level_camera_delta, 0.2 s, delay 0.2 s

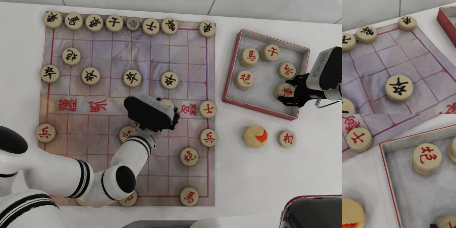R 408 834 213, -31 93 17, 49 0 87, 45. L 83 847 163, 31 78 54, 87 -1 -49, 45. Camera 870, 11 98 17, 99 -11 0

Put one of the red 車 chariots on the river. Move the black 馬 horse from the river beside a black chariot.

R500499502501500500493 L498499501501500500493
